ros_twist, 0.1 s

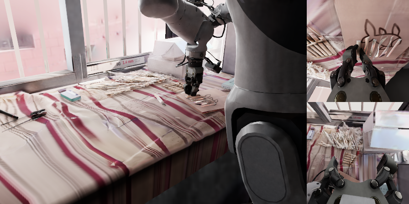R 459 -243 224, 82 13 -56, 14 -99 -3, 121. L 323 -118 24, 0 0 -100, -96 27 0, 4. Camera -286 621 397, 69 -60 -40, -65 -76 1

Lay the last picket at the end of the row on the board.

right_twist: {linear: {x: 0.000, y: 0.000, z: 0.000}, angular: {x: 0.00, y: 0.00, z: 0.00}}
right_gripper: {position: 0.121}
left_twist: {linear: {x: 0.000, y: 0.000, z: 0.000}, angular: {x: 0.00, y: 0.00, z: 0.00}}
left_gripper: {position: 0.000}
